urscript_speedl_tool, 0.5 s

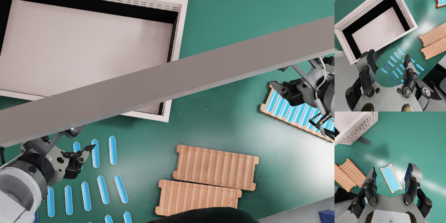R 232 1013 241, -39 78 49, 73 -6 68, 81. L -170 966 112, 31 76 57, 80 13 -59, 73. Camera 1186, 0 99 16, 100 0 0

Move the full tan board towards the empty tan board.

speedl(in_tool([-0.080, 0.002, 0.006, 0.15, -0.16, -0.18]), a=5) # right
rq_move(86) # right
speedl(in_tool([0.000, 0.114, 0.027, -0.29, -0.12, 0.35]), a=5) # left
rq_move(122) # left
